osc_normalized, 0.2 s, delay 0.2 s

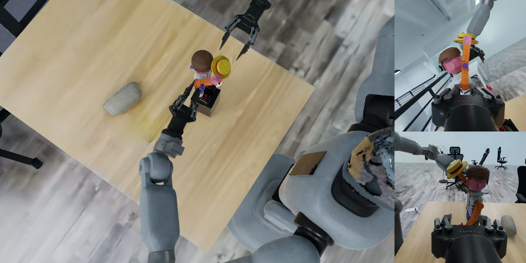R 459 -212 332, 0 93 -38, 100 0 0, 63. L 487 -60 325, 18 -98 2, -84 -16 -52, 21. Camera 251 250 1356, 14 -18 -97, -82 -57 -1

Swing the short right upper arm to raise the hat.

[0.000, 0.000, 0.000, 0.000, 0.000, 0.000, -0.25, 0.003, -0.002, 0.000, -0.036, 0.232, 0.001, 1.00]
